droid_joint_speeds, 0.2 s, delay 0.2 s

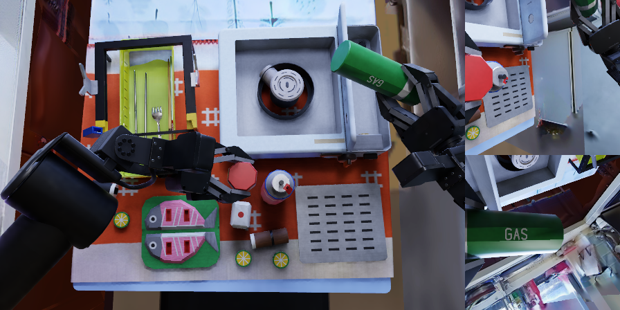R joints 1 -71 37 -117 -1 6 -15, 461 -238 241, 87 43 -25, 43 -40 81, 52. L joints -9 37 -35 -121 3 31 -62, 313 10 207, -9 -81 -57, -99 11 0, 46. Camera 230 11 843, 19 2 -98, 1 -100 -2

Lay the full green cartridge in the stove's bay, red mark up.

[0.04, 0.12, -0.15, -0.21, -0.65, 0.58, -0.09, 0.89, 0.00, 0.00, 0.00, 0.00, 0.00, 0.00, 0.00, 1.00]
